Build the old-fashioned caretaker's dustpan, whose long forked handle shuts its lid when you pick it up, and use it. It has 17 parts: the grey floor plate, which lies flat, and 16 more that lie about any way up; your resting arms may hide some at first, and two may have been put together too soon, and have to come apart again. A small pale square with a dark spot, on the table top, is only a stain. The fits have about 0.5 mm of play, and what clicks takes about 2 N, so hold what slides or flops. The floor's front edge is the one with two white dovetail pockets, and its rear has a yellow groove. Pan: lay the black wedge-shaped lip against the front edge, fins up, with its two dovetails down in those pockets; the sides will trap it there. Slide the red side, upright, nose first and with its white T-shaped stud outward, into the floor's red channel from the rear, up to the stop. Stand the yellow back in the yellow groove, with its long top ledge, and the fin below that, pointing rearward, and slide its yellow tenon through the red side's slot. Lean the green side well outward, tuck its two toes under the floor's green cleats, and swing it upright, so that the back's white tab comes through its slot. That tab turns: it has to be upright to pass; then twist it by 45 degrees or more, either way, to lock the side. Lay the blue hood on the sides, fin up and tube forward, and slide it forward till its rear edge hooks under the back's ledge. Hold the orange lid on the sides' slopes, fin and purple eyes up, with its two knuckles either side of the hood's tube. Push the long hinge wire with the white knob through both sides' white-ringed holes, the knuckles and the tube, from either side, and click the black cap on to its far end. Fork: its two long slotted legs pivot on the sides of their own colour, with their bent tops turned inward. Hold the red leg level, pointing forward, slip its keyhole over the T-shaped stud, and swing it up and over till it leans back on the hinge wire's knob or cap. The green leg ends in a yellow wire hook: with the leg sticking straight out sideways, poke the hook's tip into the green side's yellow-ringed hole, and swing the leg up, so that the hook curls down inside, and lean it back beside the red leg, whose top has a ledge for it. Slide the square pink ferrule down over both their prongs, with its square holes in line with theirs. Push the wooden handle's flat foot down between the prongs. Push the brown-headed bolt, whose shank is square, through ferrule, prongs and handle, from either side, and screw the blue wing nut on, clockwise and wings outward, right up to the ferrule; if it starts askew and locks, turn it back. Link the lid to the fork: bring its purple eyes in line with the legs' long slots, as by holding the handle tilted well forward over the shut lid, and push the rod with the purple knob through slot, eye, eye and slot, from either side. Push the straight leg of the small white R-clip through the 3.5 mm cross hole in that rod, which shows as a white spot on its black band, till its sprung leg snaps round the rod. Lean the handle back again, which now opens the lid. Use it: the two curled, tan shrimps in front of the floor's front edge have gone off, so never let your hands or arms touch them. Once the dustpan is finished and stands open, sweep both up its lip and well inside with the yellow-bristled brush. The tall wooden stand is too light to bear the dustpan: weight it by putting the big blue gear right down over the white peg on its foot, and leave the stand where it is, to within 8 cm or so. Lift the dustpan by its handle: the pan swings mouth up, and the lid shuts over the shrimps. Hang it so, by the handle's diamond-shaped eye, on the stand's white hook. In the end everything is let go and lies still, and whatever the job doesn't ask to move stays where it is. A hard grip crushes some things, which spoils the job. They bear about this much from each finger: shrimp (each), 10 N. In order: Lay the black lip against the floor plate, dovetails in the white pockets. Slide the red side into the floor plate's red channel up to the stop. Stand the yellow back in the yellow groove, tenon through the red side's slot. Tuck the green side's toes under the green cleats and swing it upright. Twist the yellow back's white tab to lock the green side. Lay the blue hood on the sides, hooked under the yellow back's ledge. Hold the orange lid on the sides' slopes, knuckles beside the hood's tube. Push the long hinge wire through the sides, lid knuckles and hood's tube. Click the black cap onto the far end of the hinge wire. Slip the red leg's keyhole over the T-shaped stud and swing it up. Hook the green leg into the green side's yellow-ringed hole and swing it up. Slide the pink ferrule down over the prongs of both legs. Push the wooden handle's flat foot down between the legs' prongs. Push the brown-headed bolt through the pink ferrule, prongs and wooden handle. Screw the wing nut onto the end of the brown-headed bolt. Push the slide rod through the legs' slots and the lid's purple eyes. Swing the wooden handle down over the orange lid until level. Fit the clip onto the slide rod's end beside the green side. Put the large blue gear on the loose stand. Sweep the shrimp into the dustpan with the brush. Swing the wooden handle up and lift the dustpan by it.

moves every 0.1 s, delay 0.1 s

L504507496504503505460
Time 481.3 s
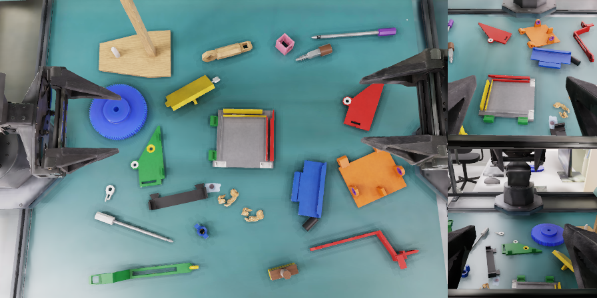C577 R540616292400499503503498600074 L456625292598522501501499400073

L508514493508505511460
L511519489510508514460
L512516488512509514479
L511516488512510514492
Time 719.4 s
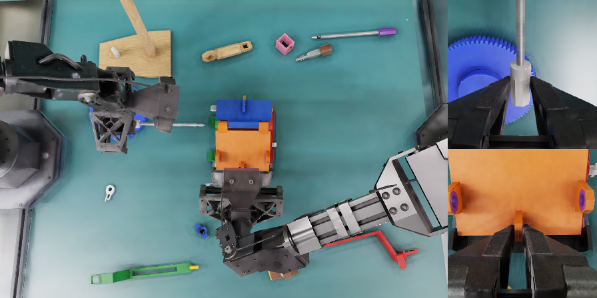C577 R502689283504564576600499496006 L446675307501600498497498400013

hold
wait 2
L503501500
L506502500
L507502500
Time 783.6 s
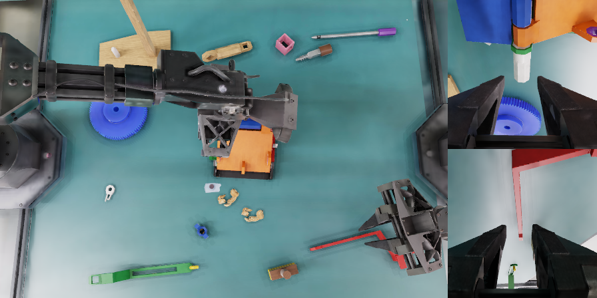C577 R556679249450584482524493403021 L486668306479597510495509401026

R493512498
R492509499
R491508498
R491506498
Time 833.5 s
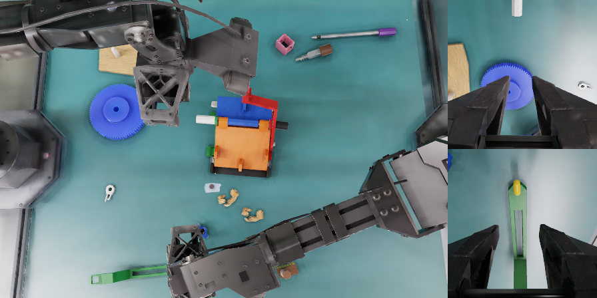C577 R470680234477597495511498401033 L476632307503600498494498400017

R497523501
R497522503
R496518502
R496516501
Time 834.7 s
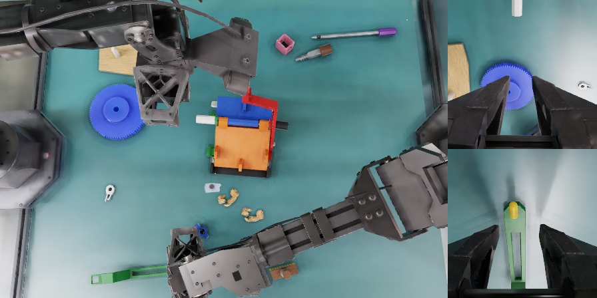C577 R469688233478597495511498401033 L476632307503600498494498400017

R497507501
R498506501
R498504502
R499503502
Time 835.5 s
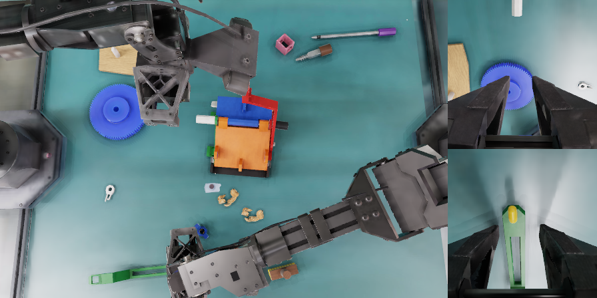C577 R469690233478598495511498401033 L476632307503600498494498400017

hold
hold
R500500500500500500466
R500500500500500500466
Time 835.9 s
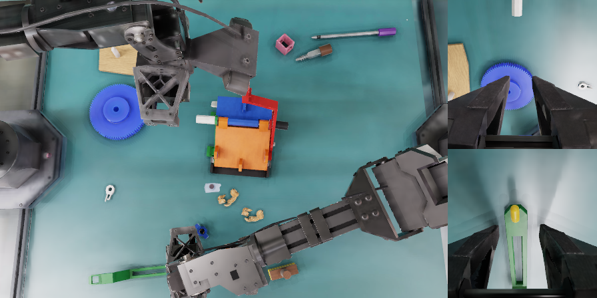C577 R469690234478598495511498401027 L476632307503600498494498400017

R500500500500500500481
R500500499500500500483
R500500499500500500483
R500500500500500500483
R501492500
R501484499
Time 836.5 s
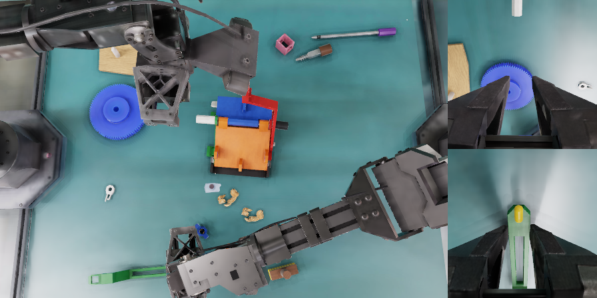C577 R469690234478598496511498401017 L476632307503600498494498400017

R500476499
R499469498
R498473498
R497478498
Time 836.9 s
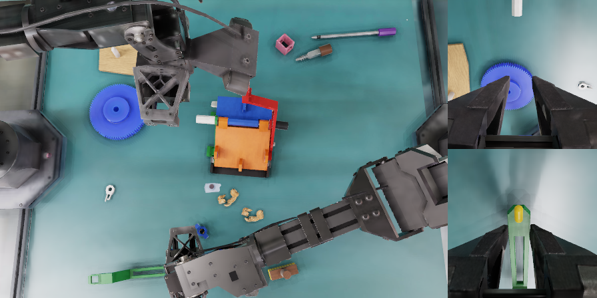C577 R469687234481598496511498401017 L476632307503600498494498400017

R497483498
R497483498
R498484498
R498485498
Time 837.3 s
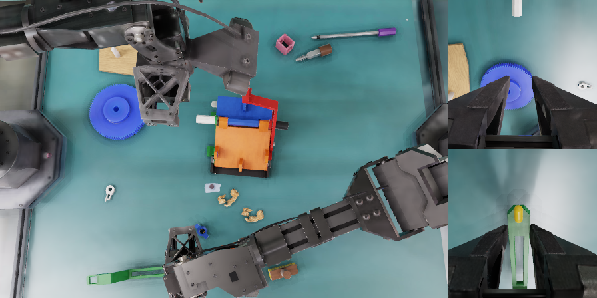C577 R469685234480598496511498401017 L476632307503600498494498400017

R498488498
R499493499
R500496499
R500498499
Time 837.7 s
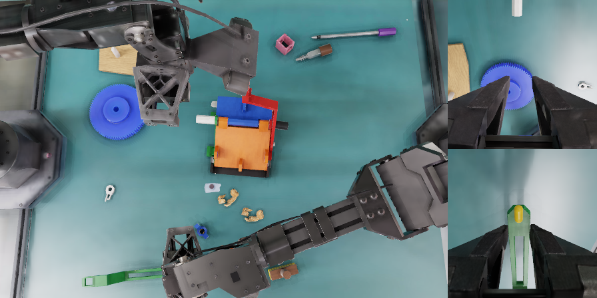C577 R468682233478598496511498401017 L476632307503600498494498400017

hold
hold
hold
L494505493508501501505
L489509485515502502505
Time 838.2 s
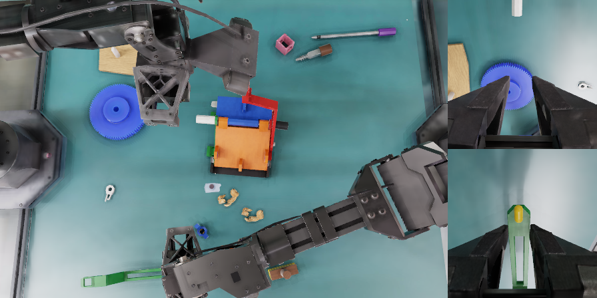C577 R468682233478598495511498401017 L476633307503600500495500400017

L485511478519505500500
L484511477521507499500
L485509482522507496500
R501502501 L486508484521508495500
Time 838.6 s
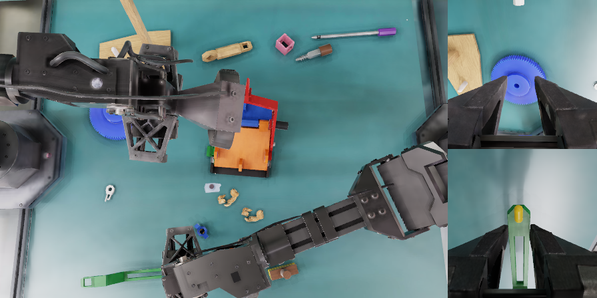C577 R468682233478597495511498401017 L471636299503598522489522403021

L487506485520509493500
L489505486520510492500
L491503486518511490500
L492502485517512489500
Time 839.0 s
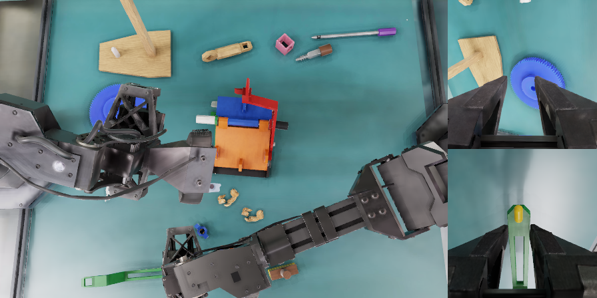C577 R469682233478598496511498401017 L467637292515589543482545413021

L493501485516513488500
L494500484515514487500
R504490508496503499490 L496500483513515487500
R507481518492506498490 L496499483512515487500
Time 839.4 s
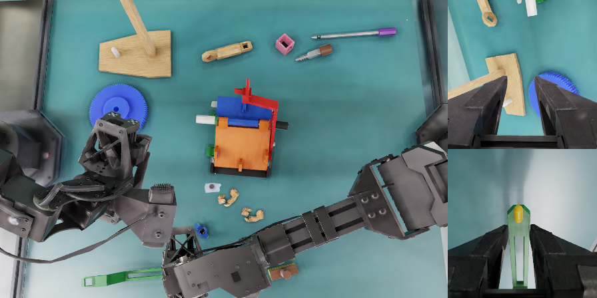C577 R470681233479598495511497401017 L464637284539575554476565427021

R509473527489509498490 L498500490508510492500
R509472534488511498490 L500501497505504497500
R509477531489510498490 L501502503
R511478527488510498490 L501502503
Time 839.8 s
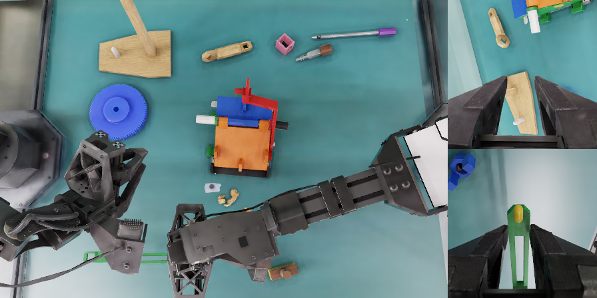C577 R472672242480597485501485401017 L463636281549569554475570433021

R513478525487511498490 L501503503
R511482520489509498490 L501503502
R511482523489511498490 L500503502
R513481524487512498490 L500503502
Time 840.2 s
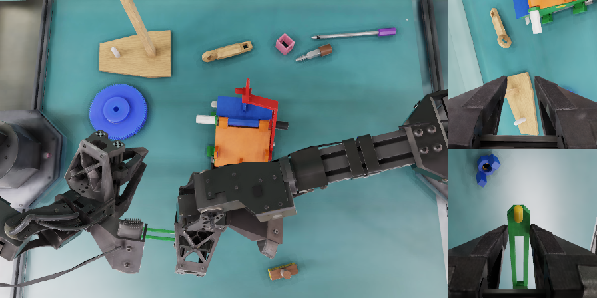C577 R477662251478594473488470405017 L463636281549568555475571434021

R509487519490510499490 L500502501
R508486521489511499490
R511484521486513499490
R512480524484515499490
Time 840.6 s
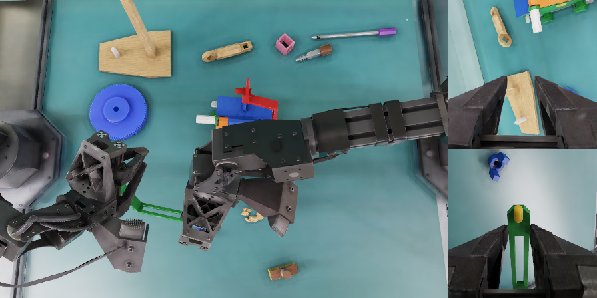C577 R480655258475590465478459411017 L463637281549568555475571434021

R509479528484516500490
R505490519489511499490
R503491514490510499490
R503493512489510499490
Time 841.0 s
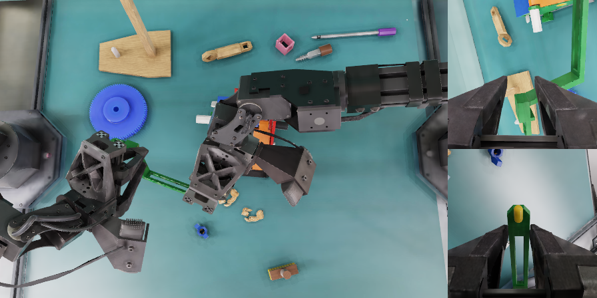C577 R483647267467584456466446423017 L463637281548568555475571434021

R503492513489510499490
R500496512492508498490
R499499510493507498490
R500501506493506498490
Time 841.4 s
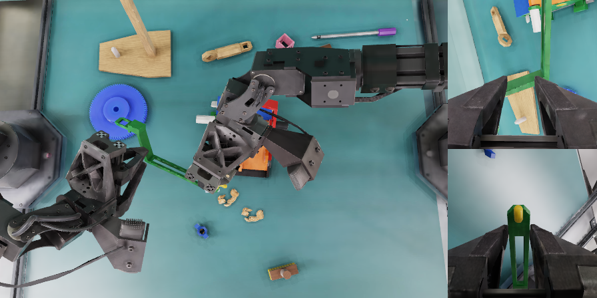C577 R484642272462579452460439432017 L463637281548568555475571434021

R500500506493506498490
R499500507494506498490
R499501507494506498490
R499501506495505498490
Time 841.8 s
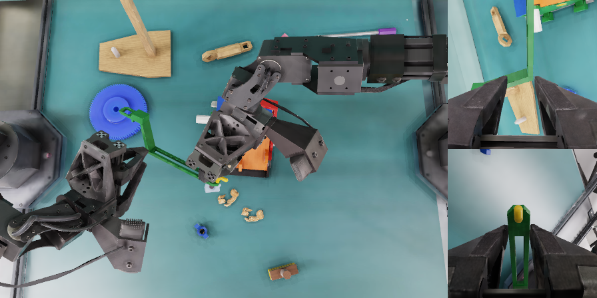C577 R485640274459576450457435437017 L463637281548568555475571434021

R498501506494505498490
R498504504495504498490
R499506503496503498490
R499507500497502498490
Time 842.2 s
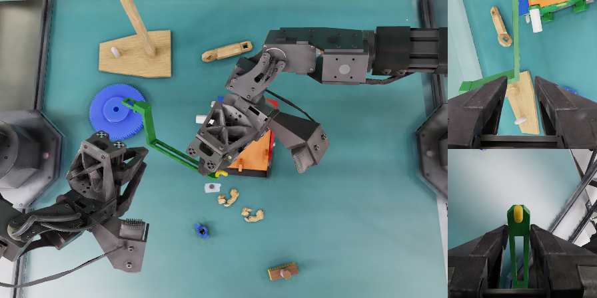C577 R485638276457574449455433441017 L463637281548568555475571434021

R498507499498502498490
R498507500498502498490
R498508499498501498490
R498507499498501497490
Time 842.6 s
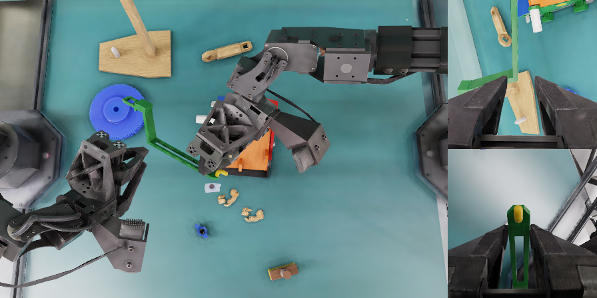C577 R485638276456573448455432442017 L463637281548568555475571434021

R499507500
R499507501
R498503501
R498502501
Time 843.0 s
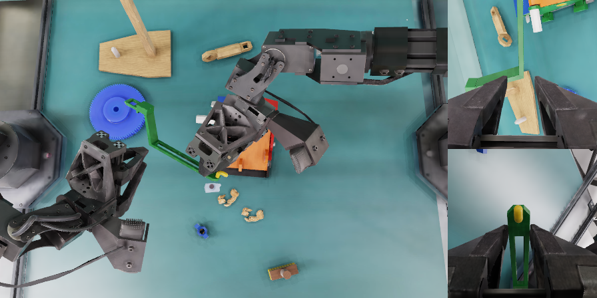C577 R485640276457574448453432443017 L463637281548568555475571434021

hold
hold
R499498500
hold
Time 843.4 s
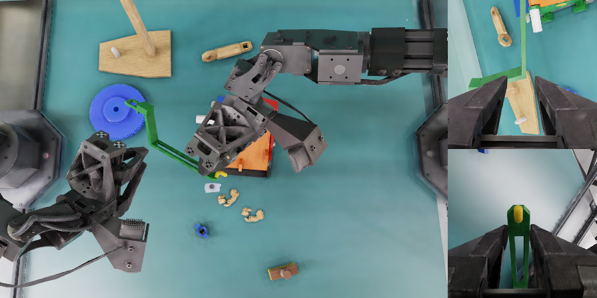C577 R484640276457574448453433443017 L463637281548568555475571434021

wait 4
L504506505
L507511509500500499500
L506511508
L505511508
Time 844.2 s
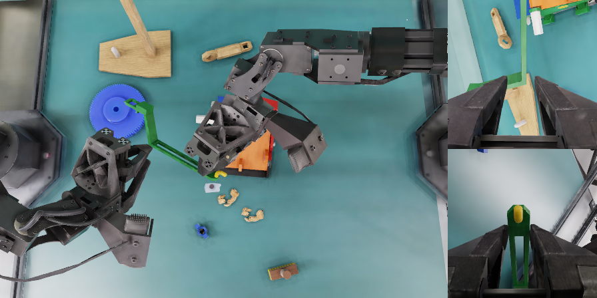C577 R484640276457574448453432443017 L465639283549567555476571434021

L505511507500500499500
L504510507
L503509507
L503508506
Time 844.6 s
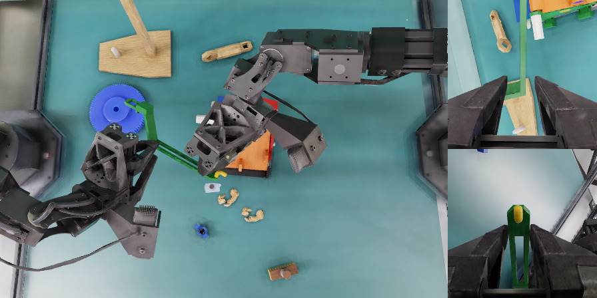C577 R484640276457574448453432443017 L467642285550567555477571434021

L503507505
L503507505
L502508505
L503507505
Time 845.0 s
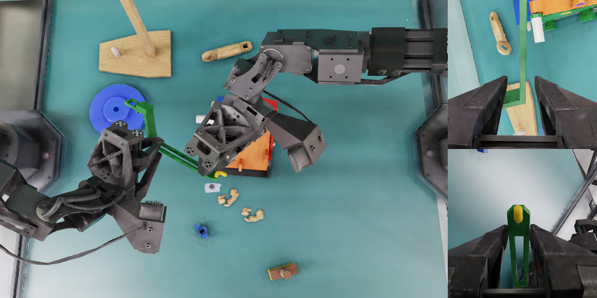C577 R484640276457574448453432443017 L468643287550567555477572434021

L501505504
L500504503
L499503501
L499503500
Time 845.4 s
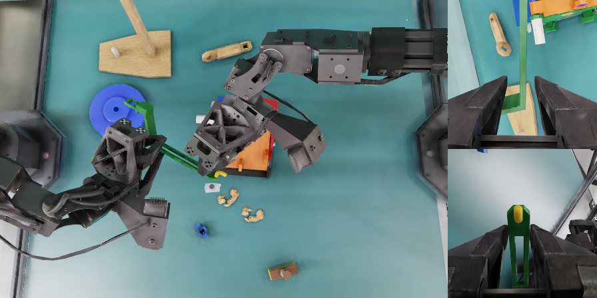C577 R484640276457574448453432443017 L469644288550567555477572434021

L499502500
L499502500
L499502501
L499501500
L499501500500500501479
L500500500500499500479
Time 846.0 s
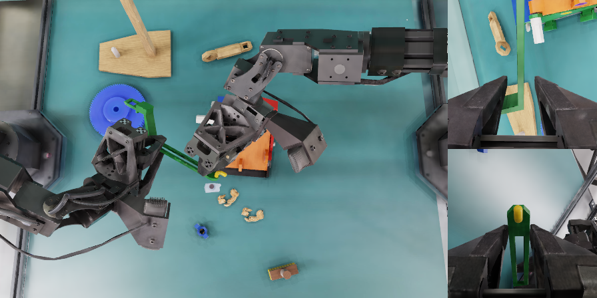C577 R484640276457574448453432443017 L469645288550567555477572434015

L500500500500499500492
hold
hold
hold
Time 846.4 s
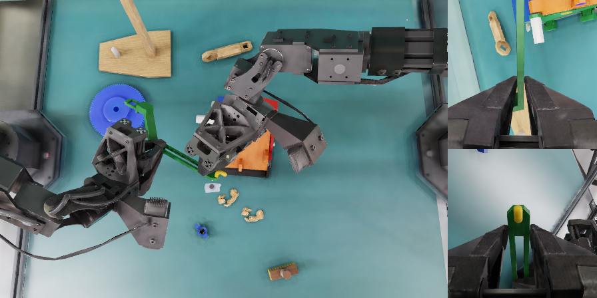C577 R484640276457574448453432443017 L469645288549567556477572434004

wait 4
R500500500500500500514
R500499500500500500511
R500500500500500500509
hold
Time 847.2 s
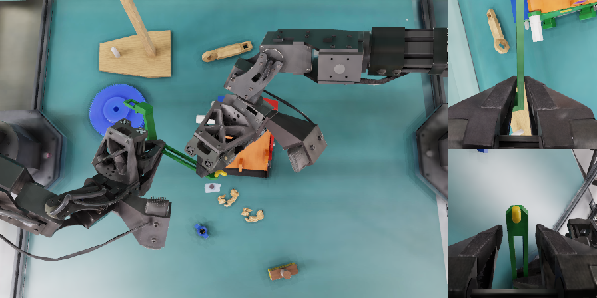C577 R484640277457574448453432443027 L468645288548567556477571434004

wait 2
R504492506
R509484511
R512475516
R514470520
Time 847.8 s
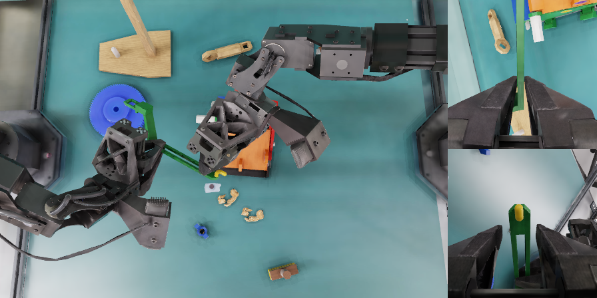C577 R486638278458574447452433444028 L468645288549567556477572434004

R509478514
R505487508
R502494502
R501495501
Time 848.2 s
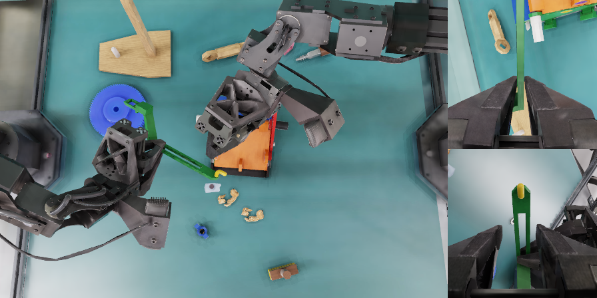C577 R489633282458574447452432444028 L468645288549567556477572434004

R501495500
R501495501
R501496500
R500498501
hold
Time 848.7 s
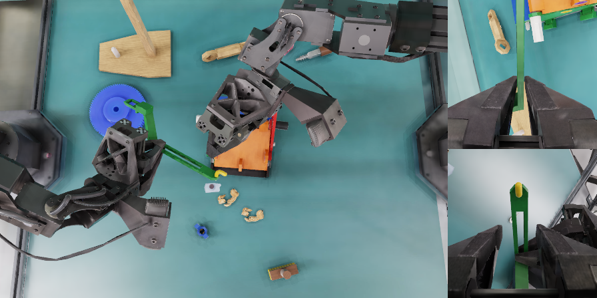C577 R489632282457574448453432444028 L468645288549567556477572434004

hold
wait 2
R498491503497504496540 L492510503498497502497
R496483505493509492540 L485520506496495504497
R496487508492511491528 L479531509495492507497
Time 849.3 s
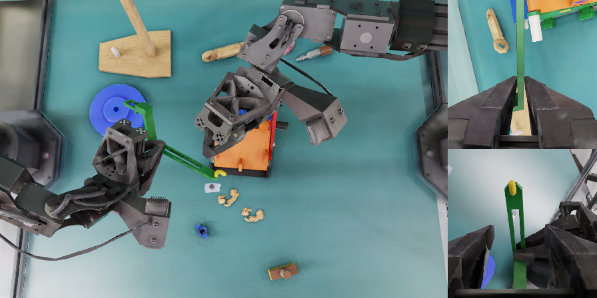C577 R489629282457573447449432447051 L467647288548568556477570433004

R496498509493510491509 L476536512494490508497
R496504510493509491500 L475538513494489509497
R496507509493509490500 L478541513494488510497
R496508509492510490500 L480543513494488510497
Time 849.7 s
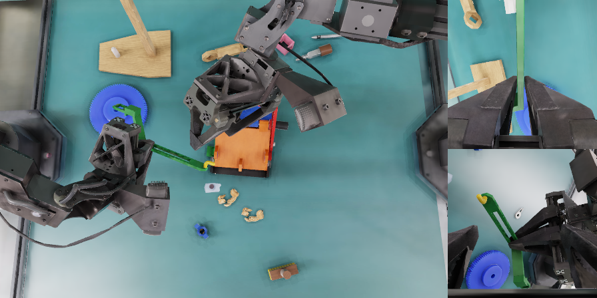C577 R488625285458573446437434460070 L461657291536575555480564425004

R496508508492510491500 L482543514495489509497
R496509508492510491500 L484543514495489509497
R496510509492510490500 L486544514495488509497
R496510508492509490500 L486545515494488509497
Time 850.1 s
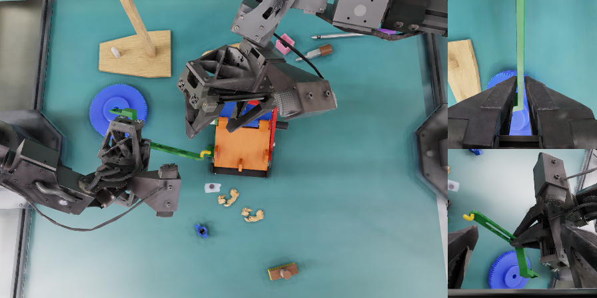C577 R487625288458573445426438474070 L457670295523582553485557419004

R496511509491511489500 L487545515494488509497
R497512511490512488500 L488545515494488509497
R497511508493509491500 L490532510496492507497
R497511509493509491500 L493516505498496504497
